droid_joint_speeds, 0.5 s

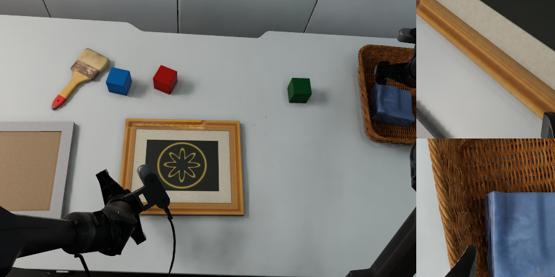R joints -23 125 -107 -9 51 -4, 497 -521 137, 32 -25 -92, -25 -95 17, 99. L joints -60 99 -31 63 31 -59, 213 140 63, 46 11 -88, -74 -50 -45, 0. Camera 3 1 852, 42 -5 -91, 0 -100 6

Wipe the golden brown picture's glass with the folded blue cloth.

[-0.02, 0.01, -0.01, 0.00, -0.01, -0.05, 0.00, 0.00, -0.01, 0.00, -0.01, 0.00, 0.01, 1.00]
